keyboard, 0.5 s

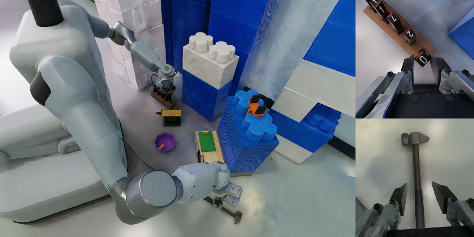R 215 946 205, 22 96 -14, -55 0 -84, 43. L -64 882 910, 0 93 38, 100 0 0, 25. Camera 1022, 0 79 62, 100 0 0

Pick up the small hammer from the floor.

L> d7 f4 w13 x25
